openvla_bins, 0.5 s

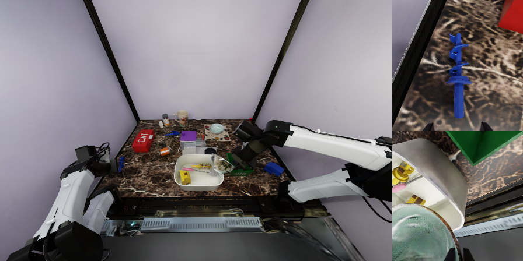R 177 174 519, -39 74 55, 72 62 -32, 8. L -465 207 620, -20 26 95, 94 -22 25, 42. Camera 643, 0 -76 -65

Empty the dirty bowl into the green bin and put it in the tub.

95 141 137 162 140 68 0 128 128 128 128 128 128 114
